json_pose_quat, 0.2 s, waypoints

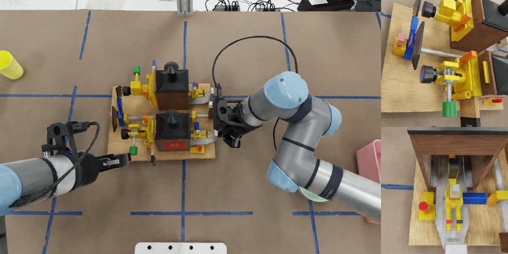R 432 -121 65, 0 35 -94, 100 3 1, 4. L 331 157 172, 36 -39 -84, 2 -90 43, 38. Camera 187 -18 796, 35 -1 -94, 0 -100 1
{"right": {"position": [0.432, -0.121, 0.065], "rotation": [0.123, -0.684, -0.708, -0.126], "gripper": 0.004}, "left": {"position": [0.331, 0.157, 0.172], "rotation": [0.215, 0.959, 0.050, 0.177], "gripper": 0.038}}

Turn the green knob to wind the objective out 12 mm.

{"right": {"position": [0.433, -0.129, 0.067], "rotation": [0.125, -0.685, -0.707, -0.123]}, "left": {"position": [0.346, 0.149, 0.155], "rotation": [0.214, 0.959, 0.047, 0.179]}}
